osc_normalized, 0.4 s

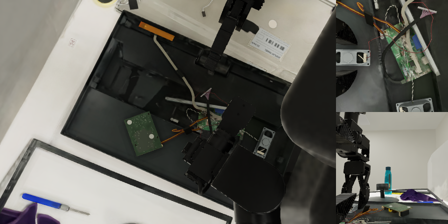R 205 -152 144, 0 99 11, 2 11 -99, 83. L 132 37 36, -1 -5 -100, -99 16 0, 44. Camera 178 127 980, 8 -16 -98, -91 -42 0

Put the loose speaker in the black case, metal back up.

[0.000, 0.000, 0.000, 0.000, 0.000, 0.000, -0.60, 0.012, 0.079, 0.299, -0.449, 0.078, 0.007, -0.34]
